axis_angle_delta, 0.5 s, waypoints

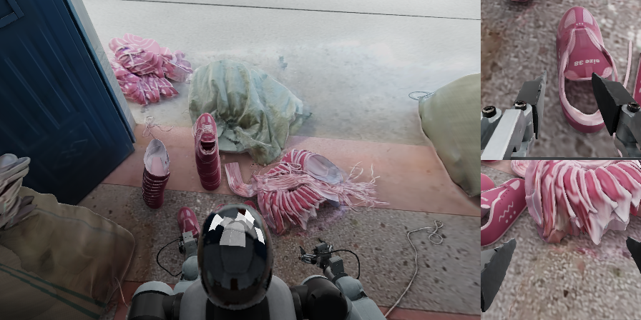R 303 -339 282, 79 21 -57, 27 -96 2, 92. L 392 229 184, 67 26 -70, 25 -96 -12, 39. Camera -105 5 1588, 55 -4 -83, -6 -100 1

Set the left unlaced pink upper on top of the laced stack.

left position: -1.2 1.3 -4.8; rotation: 0.28 0.30 0.91 10.8; gripper: 3.2
